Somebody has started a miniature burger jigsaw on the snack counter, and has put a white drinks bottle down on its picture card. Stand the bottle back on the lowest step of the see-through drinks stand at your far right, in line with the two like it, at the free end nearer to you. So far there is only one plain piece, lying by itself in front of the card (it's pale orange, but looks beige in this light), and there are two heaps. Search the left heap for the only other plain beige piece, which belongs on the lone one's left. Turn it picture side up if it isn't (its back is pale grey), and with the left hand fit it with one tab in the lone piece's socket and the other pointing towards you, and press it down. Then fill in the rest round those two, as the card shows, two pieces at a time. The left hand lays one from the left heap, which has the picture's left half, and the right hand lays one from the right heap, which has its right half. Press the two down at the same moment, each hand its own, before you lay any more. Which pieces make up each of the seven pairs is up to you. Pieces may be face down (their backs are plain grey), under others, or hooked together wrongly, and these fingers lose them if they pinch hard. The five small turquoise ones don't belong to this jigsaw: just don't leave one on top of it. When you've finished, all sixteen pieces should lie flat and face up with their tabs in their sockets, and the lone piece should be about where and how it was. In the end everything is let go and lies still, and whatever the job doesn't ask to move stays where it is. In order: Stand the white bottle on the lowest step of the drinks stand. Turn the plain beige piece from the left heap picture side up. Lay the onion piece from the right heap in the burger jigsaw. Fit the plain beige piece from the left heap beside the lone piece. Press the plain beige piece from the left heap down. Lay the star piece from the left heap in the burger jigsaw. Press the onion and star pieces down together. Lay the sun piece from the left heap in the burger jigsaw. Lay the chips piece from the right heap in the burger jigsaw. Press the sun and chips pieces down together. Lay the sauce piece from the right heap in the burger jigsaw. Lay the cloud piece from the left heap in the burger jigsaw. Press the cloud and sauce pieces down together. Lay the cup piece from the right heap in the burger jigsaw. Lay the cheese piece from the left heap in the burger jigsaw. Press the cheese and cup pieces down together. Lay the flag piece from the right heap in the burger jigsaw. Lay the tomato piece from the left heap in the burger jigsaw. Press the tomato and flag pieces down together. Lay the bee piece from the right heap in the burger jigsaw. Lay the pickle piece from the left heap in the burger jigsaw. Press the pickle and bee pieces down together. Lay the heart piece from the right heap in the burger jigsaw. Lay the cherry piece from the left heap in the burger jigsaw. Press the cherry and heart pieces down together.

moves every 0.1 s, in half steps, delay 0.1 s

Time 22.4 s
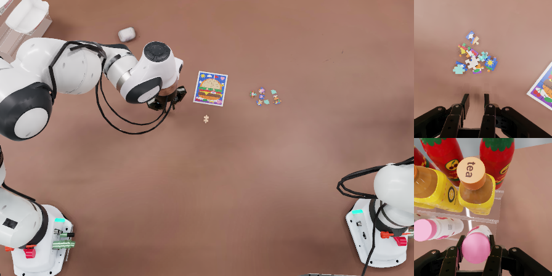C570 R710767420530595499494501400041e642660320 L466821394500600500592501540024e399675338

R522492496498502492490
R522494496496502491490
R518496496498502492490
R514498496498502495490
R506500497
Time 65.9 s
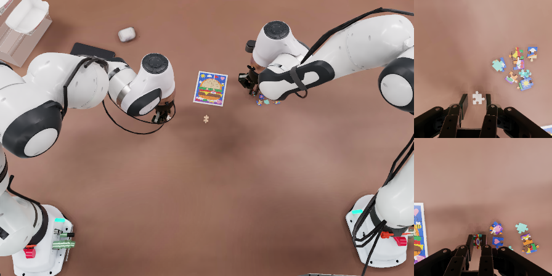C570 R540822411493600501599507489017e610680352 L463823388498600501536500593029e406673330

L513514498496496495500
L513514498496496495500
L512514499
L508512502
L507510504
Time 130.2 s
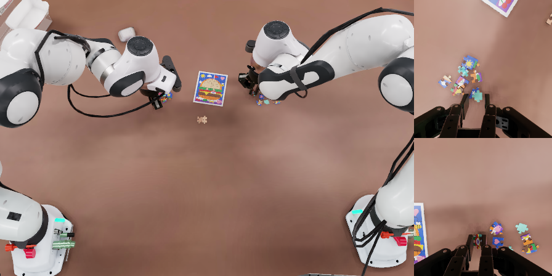C570 R540822411494600501599506489017e610680352 L453824402499600500539500408025e392676343

L505508503
L504504505
L504500505
L503498506
L503498504
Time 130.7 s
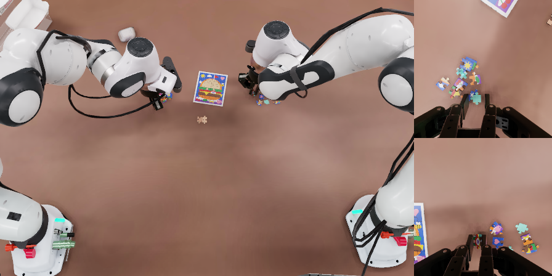C570 R540822411494600501599506489017e610680352 L453826402500600500539500408025e393677344

hold
hold
hold
L499500497500500500490
L498500499500500500490
L498500499500500500491
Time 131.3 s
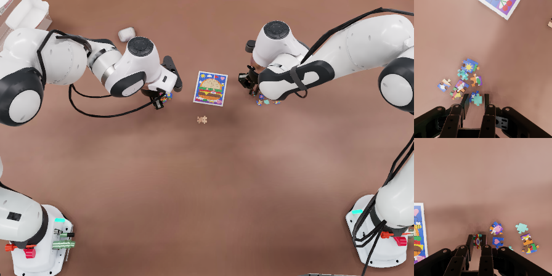C570 R540822411494600501599506489017e610680352 L454826402500600500539500408020e393677344

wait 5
L498494499
L498490499
L498484499
L498480499
L498480499
L497480496
L497480496
L497480496
L497480496
L497480496
L496482495
L495486493
L495490493
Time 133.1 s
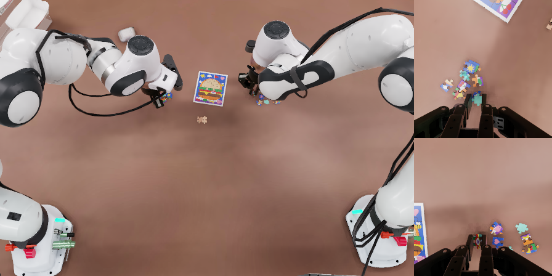C570 R540822411494600501599506489017e610680352 L454824403500600501539501408016e393676343

L495496493
L495502493
L497504494
L498504495
L504502497
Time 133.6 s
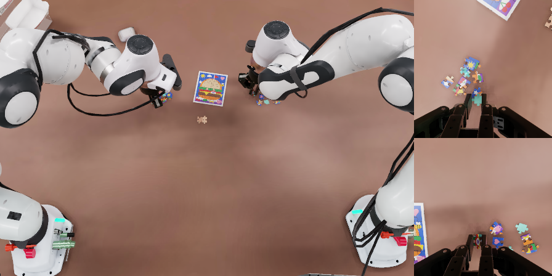C570 R540822411494600501599506489017e610680352 L453823402499600500539500408016e392676342

L505500498
L506500501
L504500502
L503500504
L503500504
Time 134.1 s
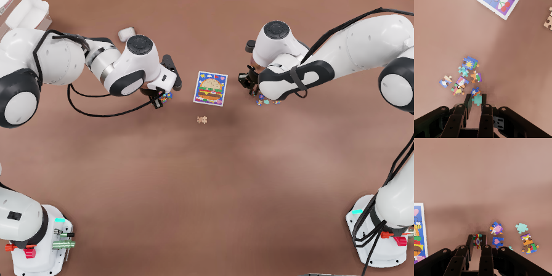C570 R540822411494600501599506489017e610680352 L453823402500600500540500408016e392676342

L503500504
L503500504
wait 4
L509498491
L518498483
L524496477
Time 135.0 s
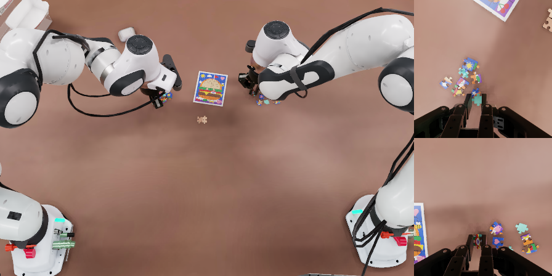C570 R540822411494600501599506489017e610680352 L454823402500600500539500408016e392676342

L526496473
L522496476
L516502479
L512506482
L510510481501494503500
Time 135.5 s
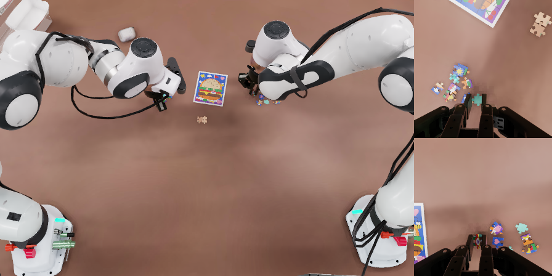C570 R540822411494600501599506489017e610680352 L457823399501600499537499407016e393676342

L512514482501494503500
L513514484501494503500
L511514488502494501500
L506512492502494501500
L505512496502494501500
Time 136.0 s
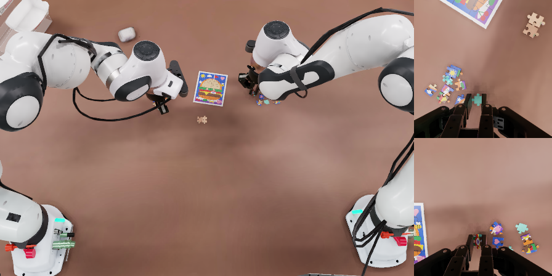C570 R540822411494600501599507489017e610680352 L459823397501600499536499407016e394676341

L502512496501494503500
L502510496501494503500
L502510496501494503500
L503510499501494503500
L502510501
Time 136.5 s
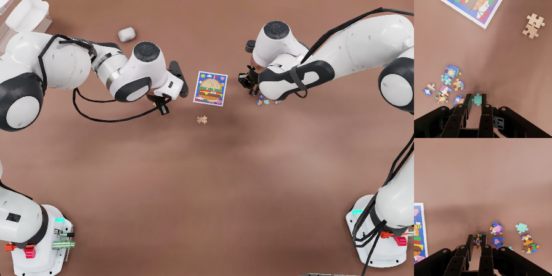C570 R540822411494600501599507489017e610680352 L459823396501600499538499408016e394676341

L501510503
L500508504
L499506506
L501502507
L502500508
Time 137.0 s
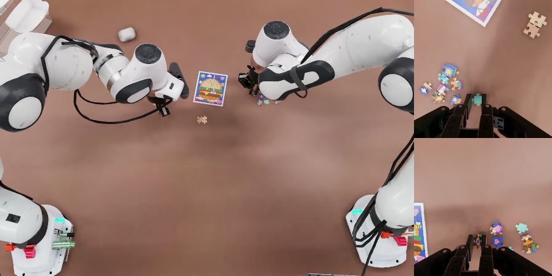C570 R540822411494600501599507489017e610680352 L459825395500600499540499408016e395676341

L503500506
L503500506
hold
hold
hold
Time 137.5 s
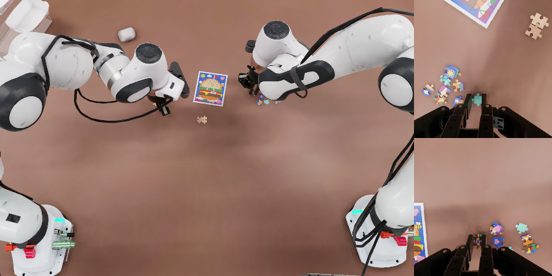C570 R540822411494600501599507489017e610680352 L459825396500600500539500408016e395676342

hold
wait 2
L498498499500500500507
L498498499500500500507
L498498499500500500507
hold
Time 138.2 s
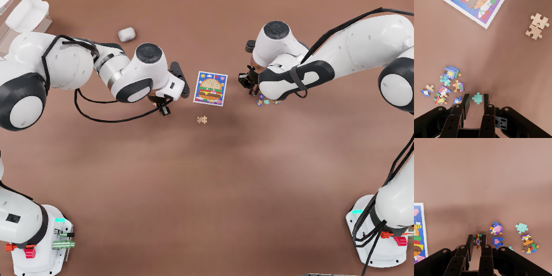C570 R540822411494600501599507489017e610680352 L459825396500600500539500408023e395676342

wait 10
L498490499500504500500
L497480501500508500500
L488474510500528500511
L478468520500548500511
L466478529500562500500
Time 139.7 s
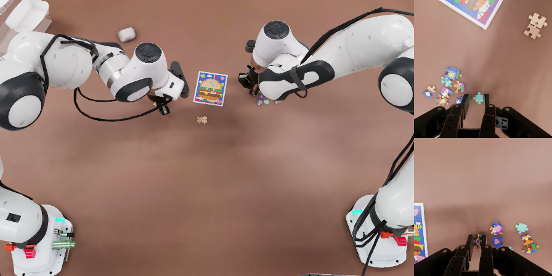C570 R540822411494600501599507489017e610680352 L459824397500600500534500406029e394676342

L459488535499568502491
L464504524498552504491
L478516511496536503492
L494518499496522503500
L504516493495514502500
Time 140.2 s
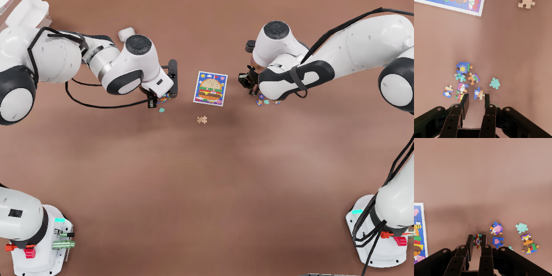C570 R540822411494600501599507489017e610680352 L453822403500600502505502400025e390676343

L506512492496510500500
L505510496496508500500
L504508497497508501500
L504508497497508501500
L505506498497506501500
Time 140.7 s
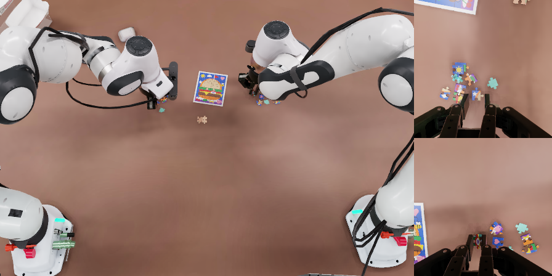C570 R540822411494600501599507489017e610680352 L453824402500600501502501400025e390676344

L504506500
L504502502
hold
hold
hold
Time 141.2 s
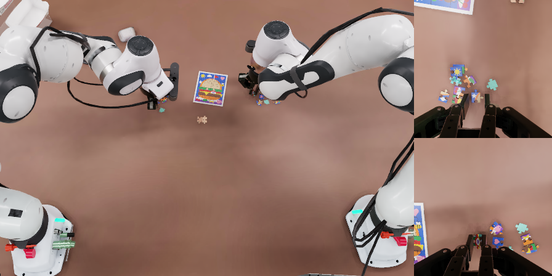C570 R540822411494600501599507489017e610680352 L454824403500600500499500400025e390677345

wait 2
L499502497
L499504497
L499506497
L499508497
L501508498
L501510498
L502510501
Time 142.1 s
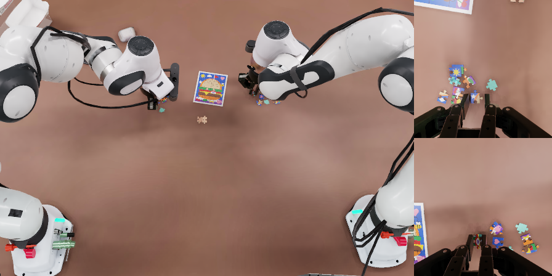C570 R540822411494600501599507489017e610680352 L454825402499600499499499400025e390678345

L502510501
L503508504
L503506504
L503504504
L502502505
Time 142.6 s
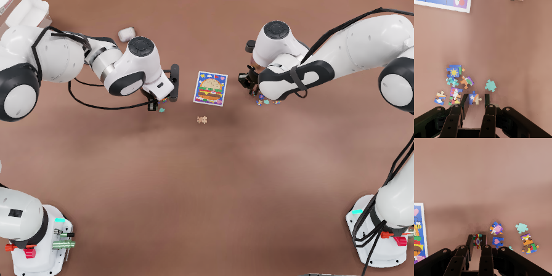C570 R540822411494600501599507489017e610680352 L454826402499600499499499400025e390678346

L502502505
L502502505
L503502504
L501502503
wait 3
L498500499500498500493
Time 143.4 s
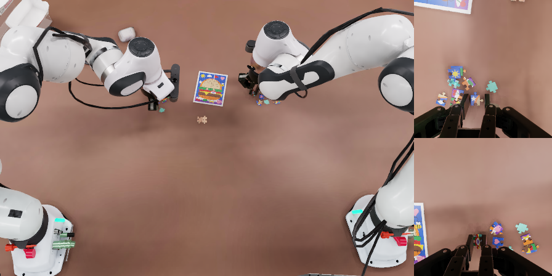C570 R540822411494600501599507489017e610680352 L454826402500600500499500400025e391678346

L498500499500498500493
L498500499500498500494
L497500496
L497500496
L497500496
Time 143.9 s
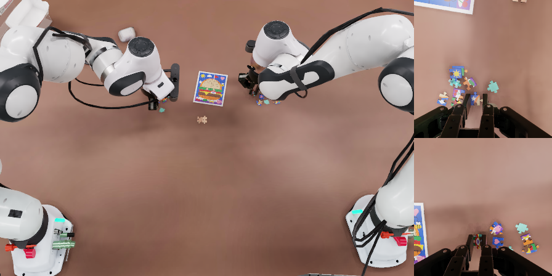C570 R540822411494600501599507489017e610680352 L454826403500600500499500400019e391678346

L497500496
L497500496
L497496496
L497490496
L497484496
L497480496
L497480496
L497480496
L497480496
L497480496
L497480496
L495482497
L493486496
L494494494
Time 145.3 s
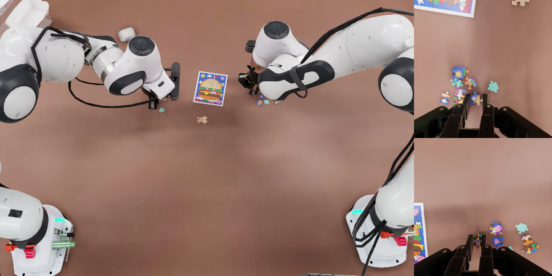C570 R540822411494600501599507489017e610680352 L454824403500600501499501400019e390677345

L497498494
L500502496
L502504496
L505502498
L504502500
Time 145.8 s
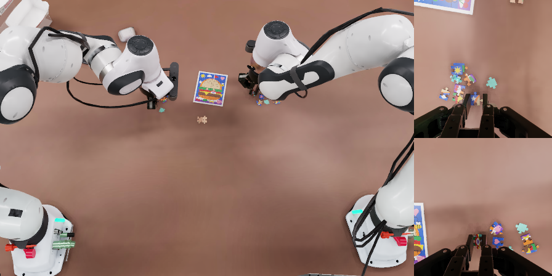C570 R540822411494600501599507489017e610680352 L453823402499600500500500400019e390676344

L504502500
hold
hold
hold
hold
hold
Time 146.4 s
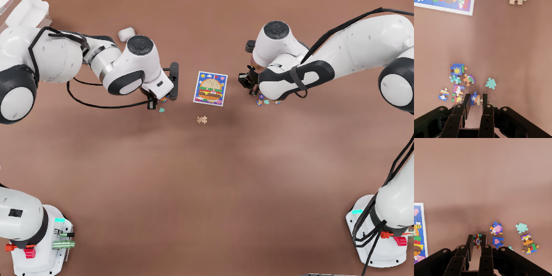C570 R540822411494600501599507489017e610680352 L453823402499600500500500400019e390676344

hold
R497494494500508500500 L507498499500494500500
R494490490500518500500 L513494498500486500500
R488488480500542500500 L521492495500470500500
R484486471501562498500 L526492494502456501500
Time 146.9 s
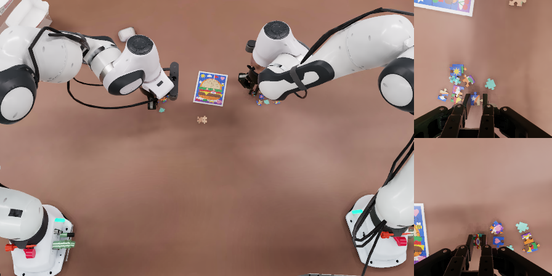C570 R540822411493600500599507485017e610679352 L454823402500600499502499400019e390676344

R477486458502578496500 L537490490502442501500
R473486449502586496500 L542490489503436504500
R467486439502594496500 L550492488503430504500
R465486434502596496500 L553492485502426505500
R464488431502598496500 L561494483502422505500
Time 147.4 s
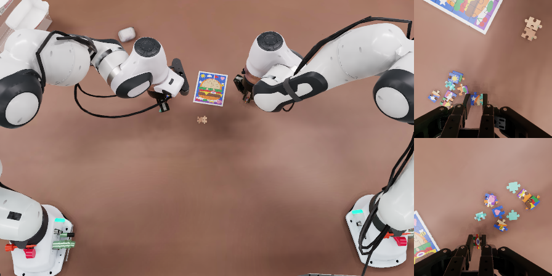C570 R534821403494600503580506440017e605677346 L462822398502600498536498407019e394677342

R464490428503600499500 L567494481502422505500
R465492434503598499500 L571498481503422504500
R468494437503596499500 L571502481503420504500
R475496450501590498500 L570508483502422505500
R479496459501586498500 L567512486500422504500
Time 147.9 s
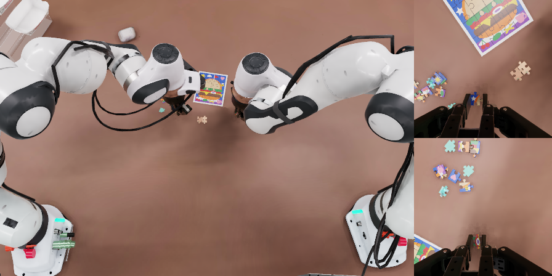C570 R526821389498600505531506405017e598675337 L474820392502600499575498434019e401677339

R485502469501568498500 L562516490500424504500
R488506476501550498500 L557520494501426503500
R497504485501530498500 L548522499501430503500
R501502494501518498500e481500476 L540522501502434505500
R502500501501512498500e483500477 L535526503502452505500
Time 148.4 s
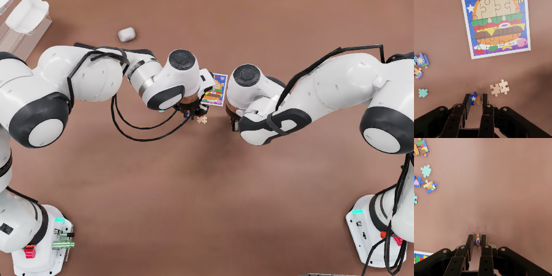C570 R522822383500600505498505400017e594674332 L485820387502600499596498472019e408679336

R501500503503508499500 L532528504503466504500
L523526508501480503500
L515522510501486503500
L508518515503490504500
L505514516503490504500
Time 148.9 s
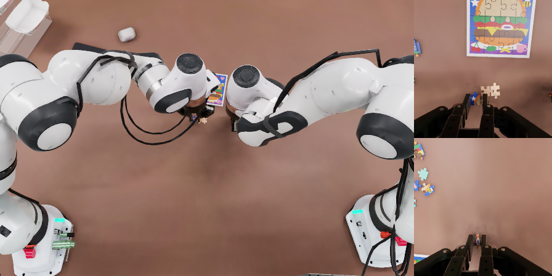C570 R522822383500600506494506400017e592674330 L489822386501600498599498487019e411681336

L506512514503492504500
L505512512503492504500
L504512509503494504500
L503510506
L503508504
